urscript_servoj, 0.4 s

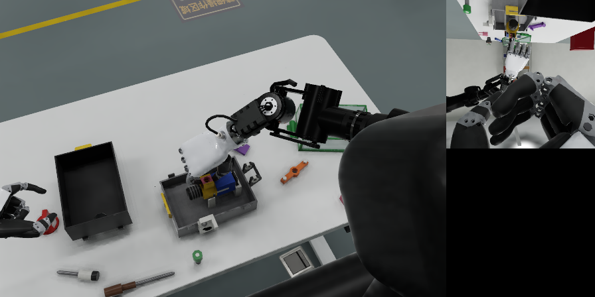R joints 76 -1 -9 34 -121 -8 44, 453 7 87, -34 8 -94, 12 99 4, 21, tips -67 116 185, -76 163 204, -73 119 151, -92 124 140, -112 129 130. L joints -30 67 -35 -78 46 -11 -16, 438 321 243, 14 -95 -28, 99 15 -1, 50, tips 48 106 185, 51 189 195, 53 126 143, 74 131 135, 94 134 126. Camera -26 173 968, 51 -22 -83, -39 -92 0
servoj([1.3180, -0.0220, -0.1577, 0.6009, -2.1110, -0.1412, 0.7610]) # right
rq_move(197) # right
set_thumb([-0.067, 0.116, 0.185]) # right
set_index([-0.076, 0.163, 0.204]) # right
set_middle([-0.073, 0.119, 0.151]) # right
set_ring([-0.092, 0.124, 0.140]) # right
set_little([-0.112, 0.129, 0.130]) # right
servoj([-0.5159, 1.1745, -0.6124, -1.3689, 0.8013, -0.1980, -0.2739]) # left
rq_move(116) # left
set_thumb([0.048, 0.106, 0.185]) # left
set_index([0.051, 0.189, 0.195]) # left
set_middle([0.053, 0.126, 0.143]) # left
set_ring([0.074, 0.131, 0.135]) # left
set_little([0.094, 0.134, 0.126]) # left

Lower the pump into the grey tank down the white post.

servoj([1.2961, 0.0038, -0.1627, 0.5534, -2.1143, -0.1668, 0.7675]) # right
rq_move(255) # right
set_thumb([-0.067, 0.115, 0.185]) # right
rq_move(103) # left
